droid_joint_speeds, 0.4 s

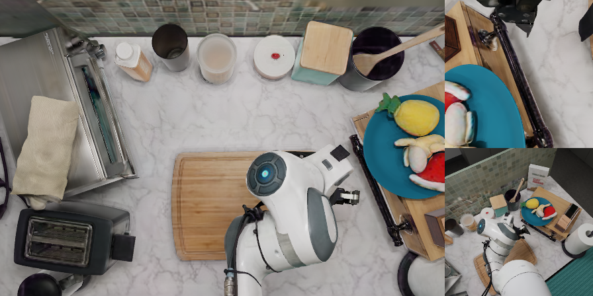R joints -6 -4 -6 -136 -43 120 21, 424 -234 199, -14 -55 -82, 5 83 -56, 47. Camera 503 34 1070, 5 1 -100, 0 -100 -1

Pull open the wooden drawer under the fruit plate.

[-0.10, 0.00, -0.07, -0.24, -0.54, 0.21, 0.08, 0.47]
